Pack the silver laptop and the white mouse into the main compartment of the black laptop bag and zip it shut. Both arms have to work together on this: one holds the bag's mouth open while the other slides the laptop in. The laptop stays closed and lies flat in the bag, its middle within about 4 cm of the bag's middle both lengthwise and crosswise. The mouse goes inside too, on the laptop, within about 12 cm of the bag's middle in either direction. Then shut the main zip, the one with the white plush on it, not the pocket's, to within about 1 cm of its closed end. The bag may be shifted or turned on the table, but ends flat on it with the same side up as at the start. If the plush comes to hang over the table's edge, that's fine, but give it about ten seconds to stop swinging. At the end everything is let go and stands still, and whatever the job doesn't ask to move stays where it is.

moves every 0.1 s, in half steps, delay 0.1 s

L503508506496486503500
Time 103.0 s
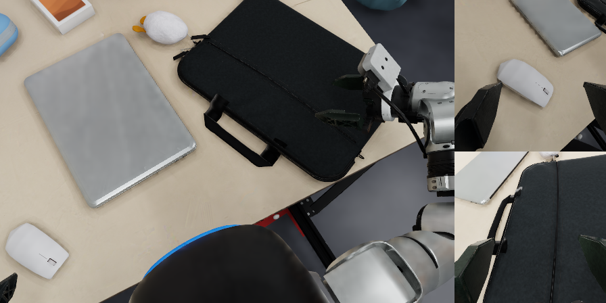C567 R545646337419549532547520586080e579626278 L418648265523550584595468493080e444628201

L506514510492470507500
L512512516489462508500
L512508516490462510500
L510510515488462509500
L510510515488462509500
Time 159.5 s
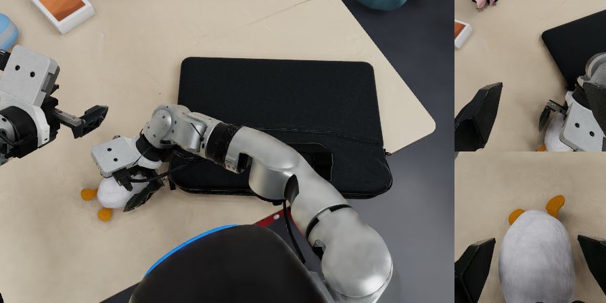C567 R452667300437563455443501582079e520626297 L452620323532563571591500458079e437600250

R505512498501498498461
R504510497501498498461
R503508495500498500475
R503506495498498499487
R503506495498498499487
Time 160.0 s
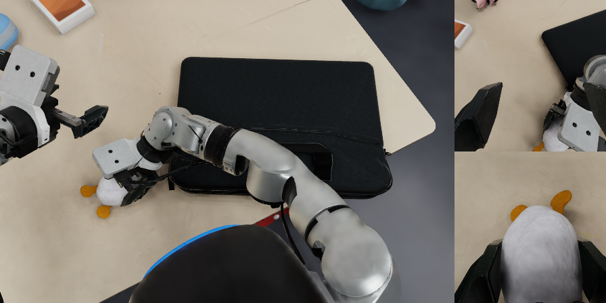C567 R453668300437563456443501582053e520627297 L452620323532563571591500458079e437600250

R502506496499500497487
R506496494496514503490
R505486491493526508490
R506478485489534512490
R502474480490536515490
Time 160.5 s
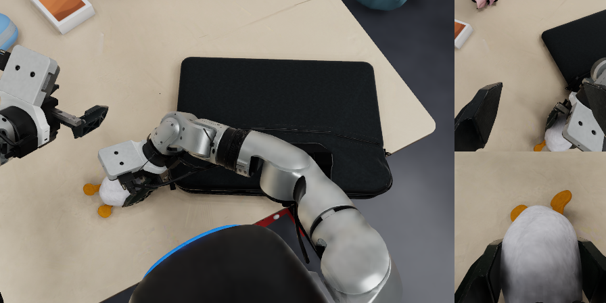C567 R454668300430561463454500589053e527630297 L452620323532563571591500458079e437600250

R502474480491536516490
R500474484492536518490
R502476488494538519490
R508478490496538520490
R510478494498536520490
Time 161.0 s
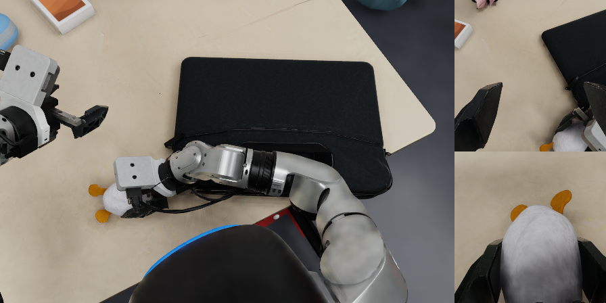C567 R456666296416552482480502598053e538638294 L452620323532563571591500458079e437600250

R511478497499532518490
R508480498500526516490
R509482496499524513490
R509486496499524513490
R510488494499524513490
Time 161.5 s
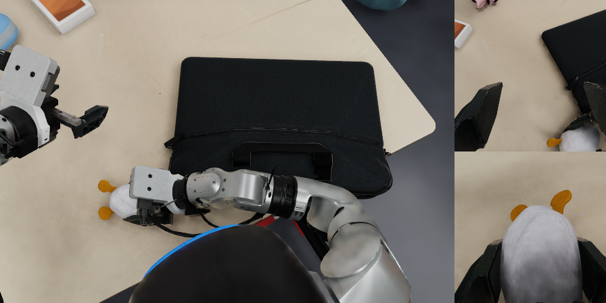C567 R459665295410544502503501600053e544644287 L452620323532563571591500458079e437600250

R507488495500518512490
R502486496501508510490
R499488497502502505490
R498492495
R498494495
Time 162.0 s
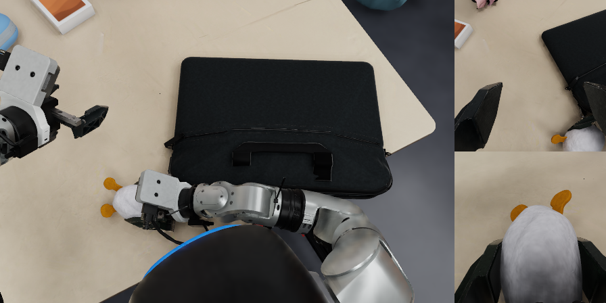C567 R460664295409540510511501599053e546646284 L452620323532563571591500458079e437600250

R499496493
R499496493
R500496496
R499498497
hold
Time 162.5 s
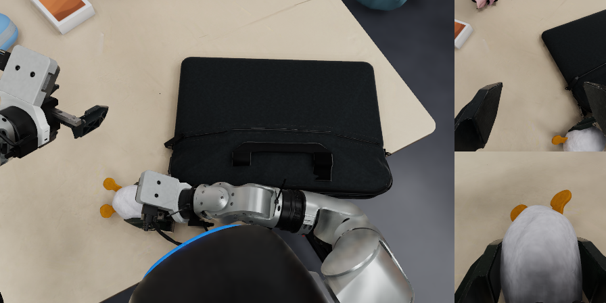C567 R460663295409540509511501599053e546646284 L452620323532563571591500458079e437600250

hold
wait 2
R502498496 L527506508
R505500496 L554514518497500501500
R507500495499502502490 L574516523
R505500498 L551510515
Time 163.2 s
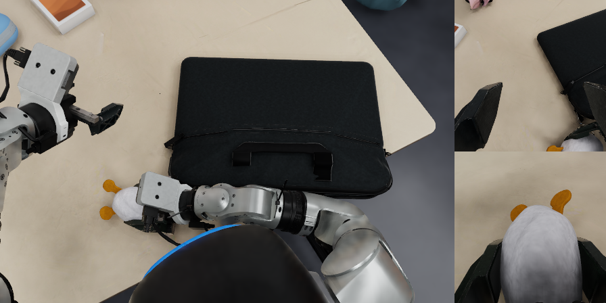C567 R461664294409539509511502599053e547647283 L460623325532564570591500458079e440602253

R508498498 L550510514
R511498497 L556518515497498501500
R514498496502502501490 L573524517
R516498495 L569526515495498502500
R520498497 L566530516495498502500
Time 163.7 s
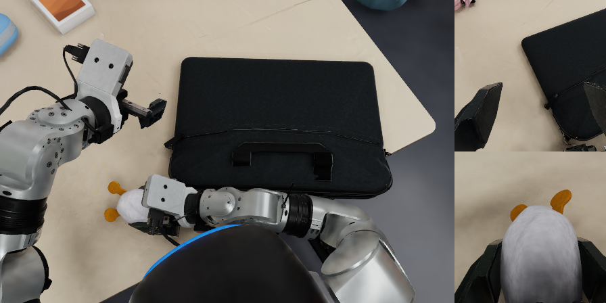C567 R463663293408539510512502599053e550647282 L475627329532565568591500457079e446606261

R520498497502502501490 L559530514495498502500
R521496495 L555534512494496503500
R523496496 L558538511491496504500
R522498498 L551536507492498502500
R524498497500502500490 L545542506490498506500
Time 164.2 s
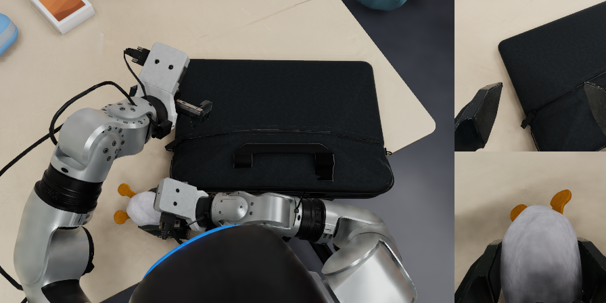C567 R468663292408538511513501599053e554646280 L490635332532569565591498458079e456610268

R525498496 L550548505486498508500
R525498496 L551550503485498510500
R527498497 L544552504484498512500
R529500498 L542558503481498514500
R529498498 L540562502480498516500
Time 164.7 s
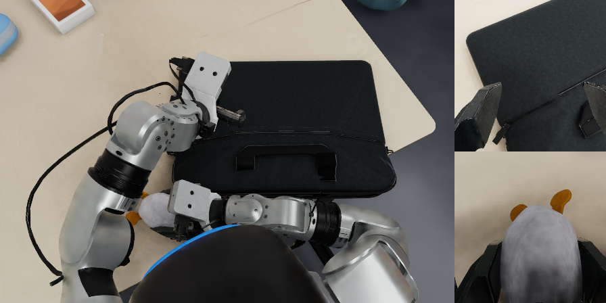C567 R474662291408538512513501599053e560645278 L503646331529578555590496457079e467612272

R539498496 L529570498482496515500
R548498497 L515574497486496513500
R537498500 L503550499492498510500
R537496500 L493540501500498509500
R544496499 L491534500503500506500
